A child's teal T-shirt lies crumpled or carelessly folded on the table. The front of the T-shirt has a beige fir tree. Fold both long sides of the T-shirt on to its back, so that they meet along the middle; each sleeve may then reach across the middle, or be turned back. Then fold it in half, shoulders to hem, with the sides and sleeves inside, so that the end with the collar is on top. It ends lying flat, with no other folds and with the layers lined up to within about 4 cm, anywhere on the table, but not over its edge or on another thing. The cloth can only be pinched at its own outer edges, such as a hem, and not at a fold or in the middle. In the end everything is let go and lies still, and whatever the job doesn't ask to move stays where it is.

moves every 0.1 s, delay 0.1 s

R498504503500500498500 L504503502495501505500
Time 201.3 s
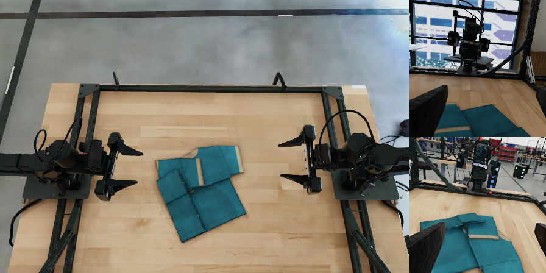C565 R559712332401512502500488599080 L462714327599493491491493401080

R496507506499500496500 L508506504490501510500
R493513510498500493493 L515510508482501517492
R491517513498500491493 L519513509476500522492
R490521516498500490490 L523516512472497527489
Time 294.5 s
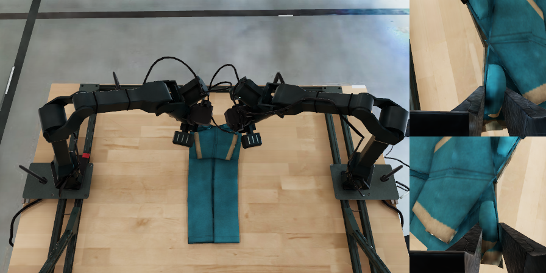C565 R529733370454587519478468592015 L504732370543588521476533409014

R499462457531500499490 L500462457530499498490
R499468452531498500490 L500468453531501497490
R499472451531497500490 L500473449530502497490
R499482447525497500490 L500482447525502498490
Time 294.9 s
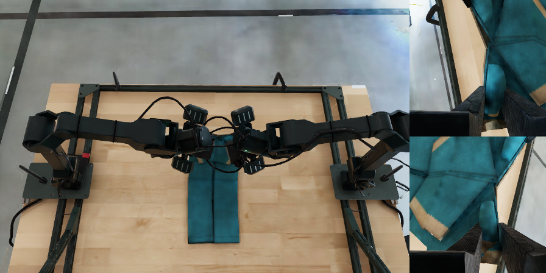C565 R528719350455568557474429565014 L504718349545567559476573436014

R499489445520498500490 L500488446520502499490
R499500446512500501490 L500500446512501499490
R499508446506500501490 L500509446506500499490
R499519449502501501490 L500519448502499499490
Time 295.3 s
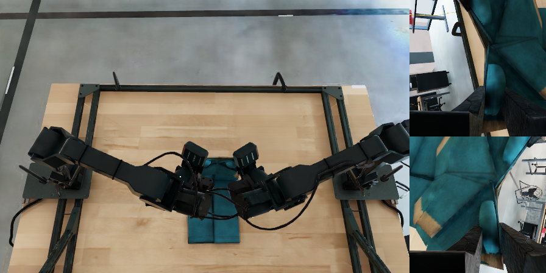C565 R528718329453555569473416547014 L505717328547553570475584453014

R499526451 L500526450500498499490
R499534456499502501490 L500533456
R499537460499503501490 L500537461499498499490
R499538466 L500539466499498499490
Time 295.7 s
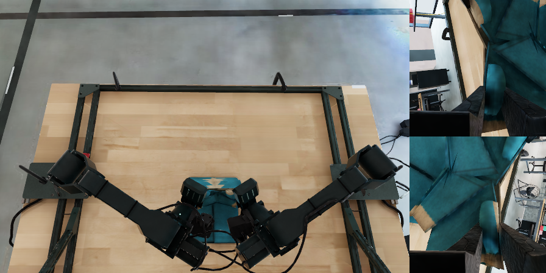C565 R528729313454553571474415547014 L504728312546552572476585453014

R499537470499502501490 L500538469499498499490
R499531474 L500531473
R500525476 L500525476499499499490
R499515482 L501515481
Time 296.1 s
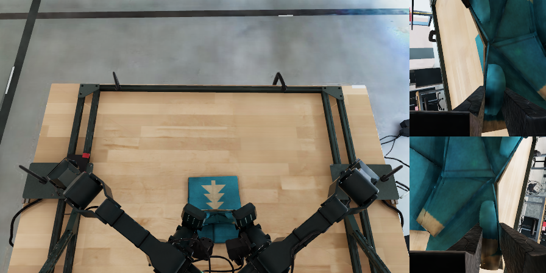C565 R528744302456552573476415547014 L504743300545552573478586453014

R499509486 L500509486
R499502492 L501502492
R500500497 L500500497
L500499499
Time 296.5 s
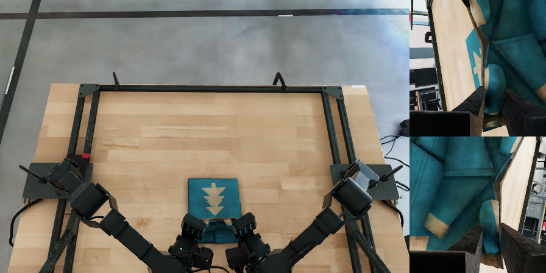C565 R528747297456552573476415547014 L504746296545551573478586453014

L501499499
L501499499
L500498499
hold
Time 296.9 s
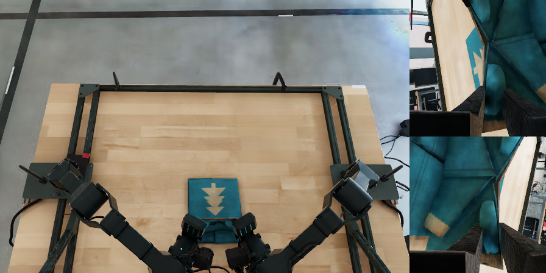C565 R529747297456552573476415547014 L504746296544552573478585453014

hold
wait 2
R500500501496501503504 L501500500496499497504
R499500501492502505500 L501501500493499496500
R500502502487502507514 L500502502487498493514
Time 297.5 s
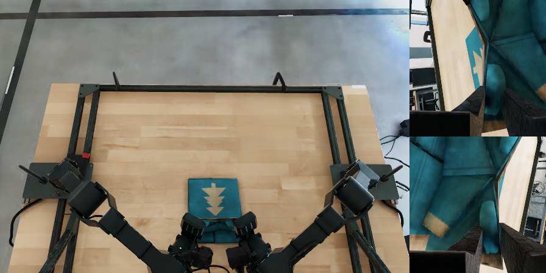C565 R528747297455555570480417552014 L504746296545554571482584448014

R500503502483502509509 L500502503483497491509
R500504503479503509522 L500502503479497490521
R500503503478503509515 L501503503477497490515
R500507503474503507524 L500507503473497493524
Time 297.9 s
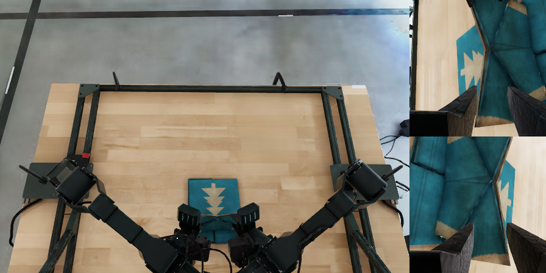C565 R529748298451565558491430570033 L504747297550563559493571430031

R500510502470502505515 L500509502470497495516
R501513497469501502518 L499513497469499498518
R502514492470501501510 L499514493469499499511
R503511479478500500506 L498511481478500500507
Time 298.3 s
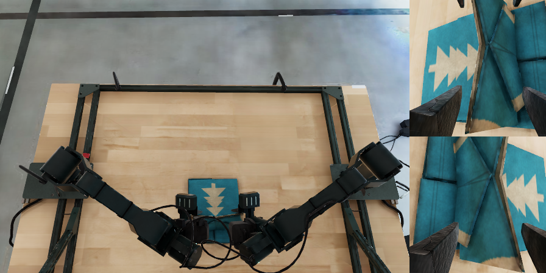C565 R529752298449582527498468595061 L504752296553581527500532405059

R503508471485500499500 L498507471486500501500
R505502464491500500500 L496501463492500500500
R507499463494500500500 L493498463494500500500
R515490467495500500495 L485490469495500500494
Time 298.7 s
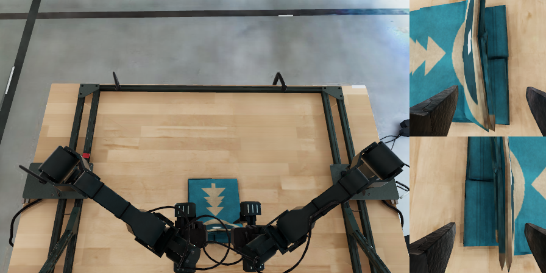C565 R531754285449585514499483599061 L502753284553584515501518402061

R522482474495500500495 L478482474495500500494
R531474484495500500495 L469474485494500500494
R537469491494500500500 L464468491494499500500
R541469498494499499500 L460469499494499501500
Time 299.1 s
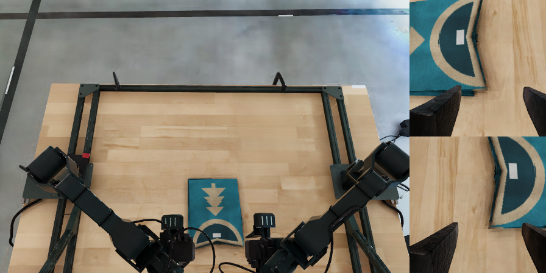C565 R540745277449585509499489599056 L493745276553584510500511401055

R542471503495500499500 L459470503494500500500
R534478504496500500500 L466477505495500500500
R525484503497500500500 L476483504497500500500
R512493502 L488492502
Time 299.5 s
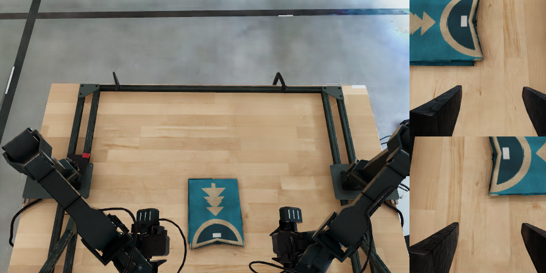C565 R555733278448586502499497600056 L478733276553585503501503400054

R504498501 L496498501
hold
hold
hold
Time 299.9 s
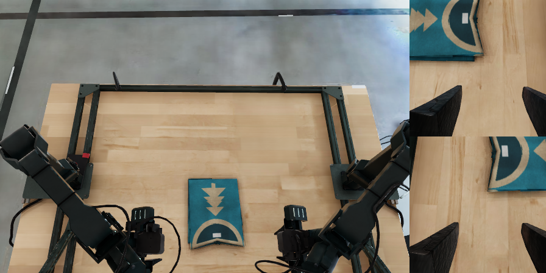C565 R556733278449586502499497600056 L477732277553585503501503400054

hold
hold
hold
hold
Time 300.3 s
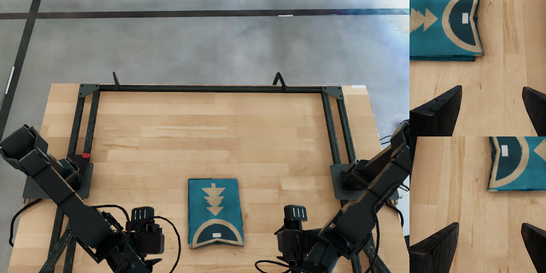C565 R556733278449586502499497600056 L477732277553585503501503400054

hold
hold
hold
hold
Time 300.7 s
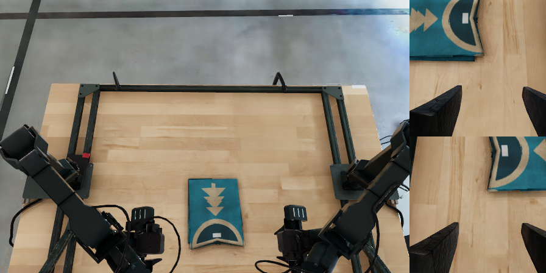C565 R556733278449586502499497600056 L477732277553585503501503400054

hold
hold
hold
hold
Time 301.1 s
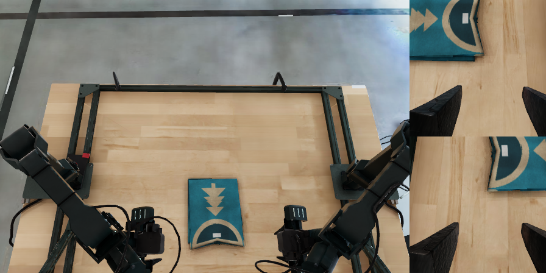C565 R556733278449586502499497600056 L477732277553585503501503400054

done
